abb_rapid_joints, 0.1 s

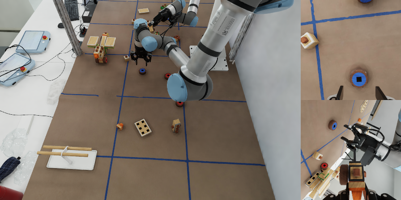R joints 15 -66 88 3 57 -103, 440 -41 235, 71 68 -16, -25 46 85, 31. L joints -37 -126 -90 -95 -114 33, 485 173 80, 0 0 -100, -99 13 0, 65. Camera 385 1124 1007, 2 -57 -82, -100 -4 0
T_ROB_R: MoveAbsJ [14.8,-65.6,88.4,3.1,57.2,-103.1], vmax, fine, tool0;
T_ROB_R: g_MoveTo 31.1;
T_ROB_L: MoveAbsJ [-37.0,-126.4,-90.3,-95.1,-114.1,33.5], vmax, fine, tool0;
T_ROB_L: g_MoveTo 65.2;

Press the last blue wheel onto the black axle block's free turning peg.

T_ROB_R: g_MoveTo 0.0;
T_ROB_L: MoveAbsJ [-36.7,-126.4,-89.6,-95.5,-113.9,33.6], vmax, fine, tool0;
T_ROB_L: g_MoveTo 65.5;
